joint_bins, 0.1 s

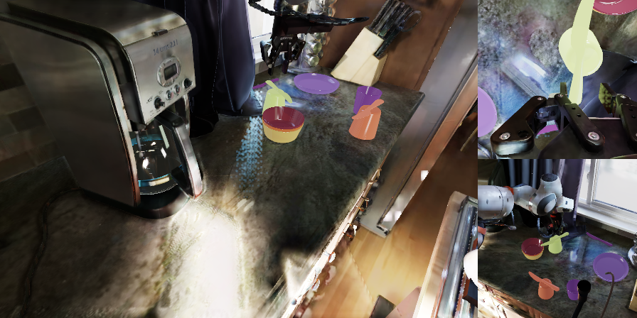R joints -9 20 -2 -101 -2 130 17, 669 -138 144, 12 -7 -99, 45 89 -1, 45. Camera 230 534 422, 51 -59 -63, -74 -67 2

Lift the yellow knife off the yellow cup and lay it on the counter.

128 132 128 131 128 129 127 132
